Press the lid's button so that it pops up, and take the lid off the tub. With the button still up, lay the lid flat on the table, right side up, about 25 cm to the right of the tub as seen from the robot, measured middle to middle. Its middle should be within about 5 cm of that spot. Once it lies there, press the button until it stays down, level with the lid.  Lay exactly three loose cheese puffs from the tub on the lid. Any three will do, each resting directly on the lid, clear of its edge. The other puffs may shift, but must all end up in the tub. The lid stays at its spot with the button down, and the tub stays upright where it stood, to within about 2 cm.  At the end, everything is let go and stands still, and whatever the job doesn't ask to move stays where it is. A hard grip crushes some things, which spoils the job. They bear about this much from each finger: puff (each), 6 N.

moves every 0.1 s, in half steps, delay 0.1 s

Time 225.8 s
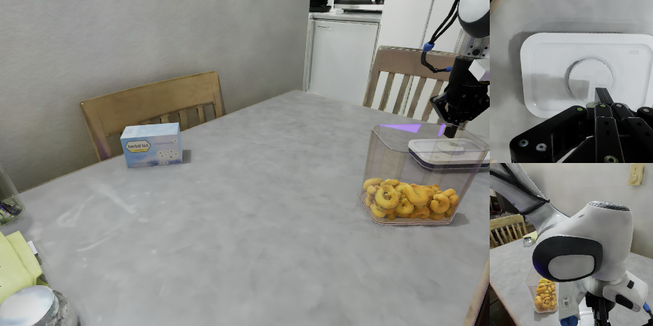C531 R615577404499600499400499499000e626437314

R504504506
R502504504
R502504504
R500504504
R500504504
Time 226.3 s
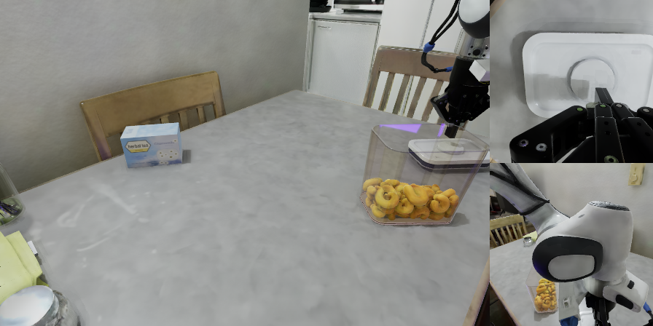C531 R615577404500600499400500499000e626437314

R498504504
R498504504
R498504504
R500502504
R500502506
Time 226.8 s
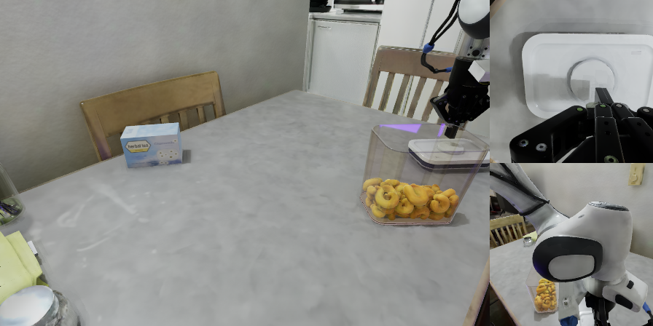C531 R615577404500600499400500499000e626438314

R500500506
R500500506
R500500504
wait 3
R506512490
R509522482
R509524480
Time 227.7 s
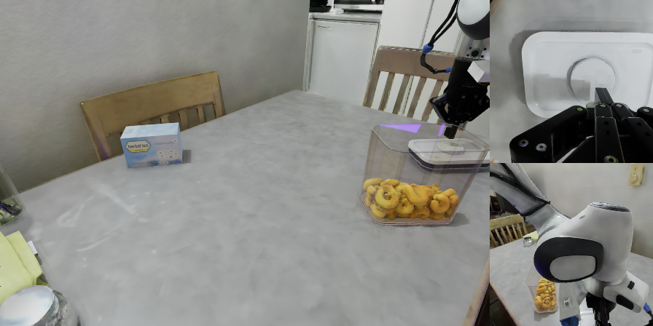C531 R615578405500600499400500499000e626438315

R507528482
R506526486
R504518490
R504518492
R504520492
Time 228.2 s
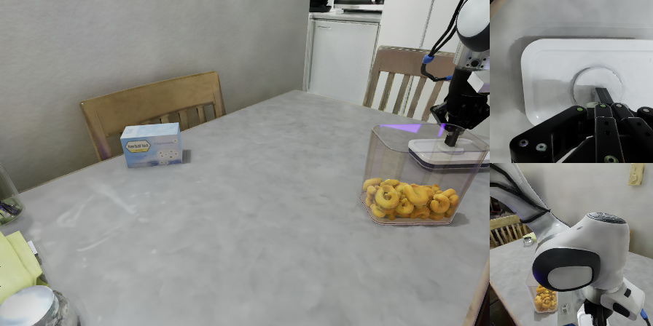C531 R616582403501600499400501500000e626439316

R504522490
R504526490
R504530490
R504532488
R504534486
R504536486
R504536486
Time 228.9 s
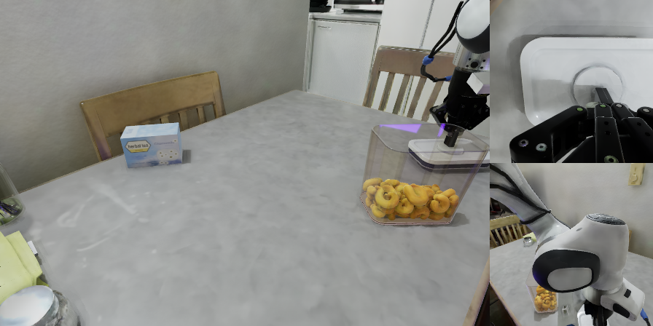C531 R616583404501600500400501500000e626440317

R504534486
R504530486
R504526486
R502520486
R502518486
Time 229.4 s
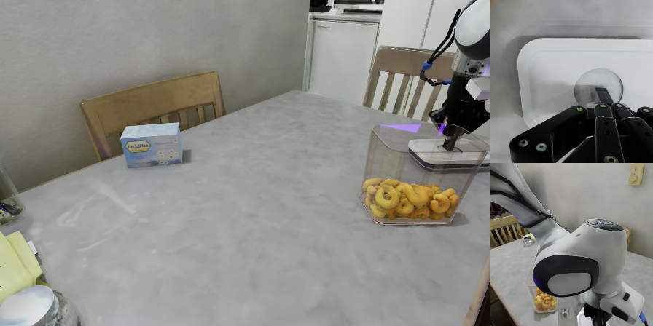C531 R616585404501600500400501499000e625441318

R502514486
R502510488
R502510488
R502492486
R501472484
R499442482496496504500
R499412480496492504500
R477382461492486506539
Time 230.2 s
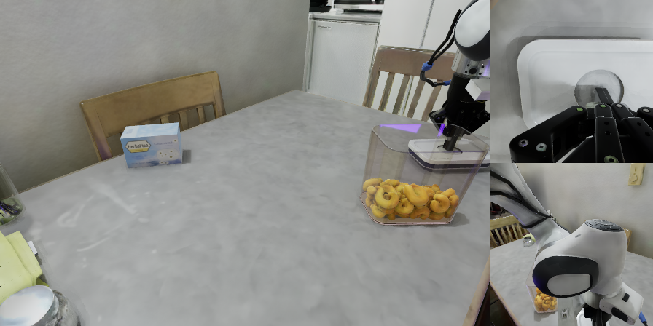C531 R616584403501600500400501499000e626440317

R454364439490480508539
R431356420490476508536
R444388430492482508527
R442392422492482506519
R435398412490480506510
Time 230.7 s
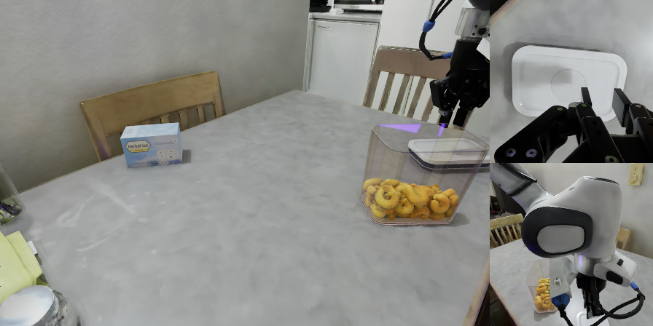C531 R608566397498600496401498490033e627431306

R421394402490476508500
R415404403490476508500
R417418405492478510500
R423432406492482510500
R448452428494488508500
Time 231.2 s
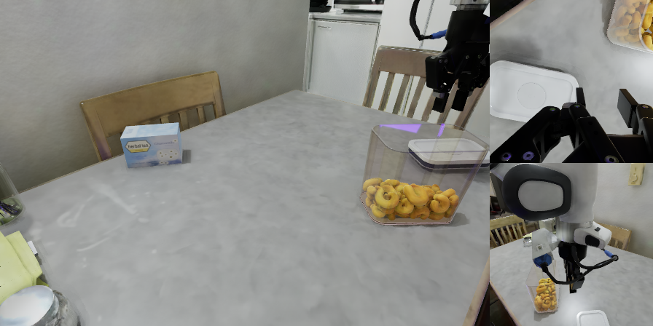C531 R594553385497600491403495478039e626425295

R448462430492488508500
R444470428492488508500
R436472422492486510500
R444474432494488508500
R450472436494488508500
